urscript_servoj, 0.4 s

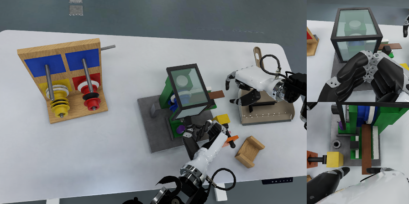R joints 71 -43 -6 91 -79 2 -26, 433 -179 166, -3 44 -90, 98 19 7, 32, tips -34 98 197, -38 154 216, -44 110 161, -64 116 153, -85 122 146. L joints -21 0 -13 -94 -125 -34 2, 331 -47 169, 80 10 -59, 12 -99 0, 0, tips 41 119 192, 43 156 203, 46 120 151, 68 124 144, 89 128 137. Camera 146 195 762, 39 -19 -90, -7 -98 18
servoj([1.2330, -0.7513, -0.1072, 1.5826, -1.3750, 0.0414, -0.4458]) # right
rq_move(168) # right
set_thumb([-0.034, 0.098, 0.197]) # right
set_index([-0.038, 0.154, 0.216]) # right
set_middle([-0.044, 0.110, 0.161]) # right
set_ring([-0.064, 0.116, 0.153]) # right
set_little([-0.085, 0.122, 0.146]) # right
servoj([-0.3708, -0.0078, -0.2269, -1.6484, -2.1849, -0.5895, 0.0378]) # left
rq_move(255) # left
set_thumb([0.041, 0.119, 0.192]) # left
set_index([0.043, 0.156, 0.203]) # left
set_middle([0.046, 0.120, 0.151]) # left
set_ring([0.068, 0.124, 0.144]) # left
set_little([0.089, 0.128, 0.137]) # left

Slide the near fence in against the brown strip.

servoj([0.9835, -0.7050, 0.2495, 1.5250, -1.4685, 0.2062, -0.3422]) # right
rq_move(154) # right
set_thumb([-0.033, 0.098, 0.197]) # right
set_index([-0.038, 0.154, 0.215]) # right
